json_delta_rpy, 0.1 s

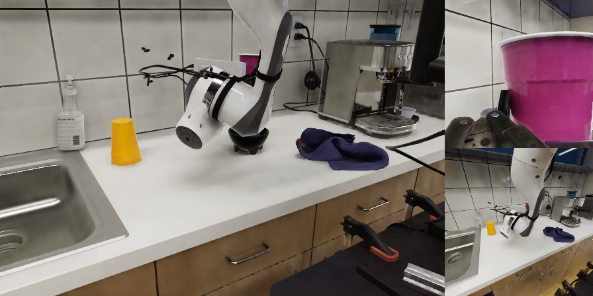R 673 -40 235, 46 -84 29, -88 -48 1, 73. Camera -131 572 385, 79 -50 -35, -54 -84 0

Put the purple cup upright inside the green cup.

{"arm": {"position": {"x": 0.6, "y": 1.3, "z": -9.9}}}
